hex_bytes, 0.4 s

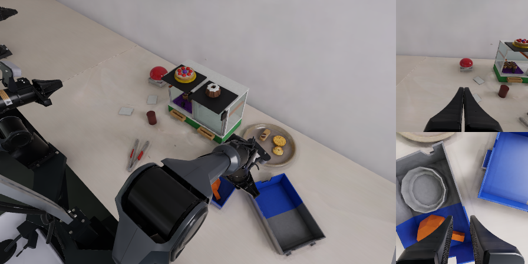R 120 617 306, 12 98 17, 56 7 -83, 24. L -459 456 566, 60 23 77, 79 1 -62, 0. Camera 698, 0 78 63, 100 0 0

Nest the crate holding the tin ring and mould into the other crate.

86481C8148796DB69CC1F800800800800800800FFF
